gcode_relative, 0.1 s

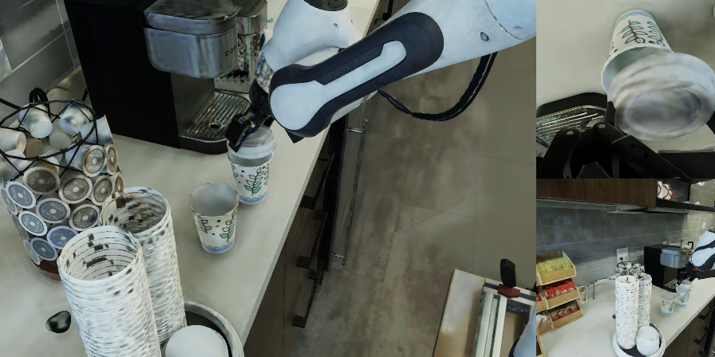R 572 -179 162, 41 -10 -91, 26 96 1, 81. Camera 206 526 763, 32 -68 -66, -91 -42 0

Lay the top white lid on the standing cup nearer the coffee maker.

G91 G1 X1.5 Y-3.1 Z-3.1 A0.0 B0.0 C0.0 S70.4
